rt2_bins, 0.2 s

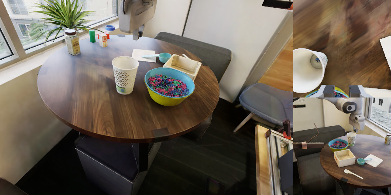R 716 50 183, 0 -3 -100, 15 -99 2, 16. Camera 450 505 373, 30 -69 -66, -86 -49 12

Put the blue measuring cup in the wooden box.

0 128 114 123 128 128 129 195
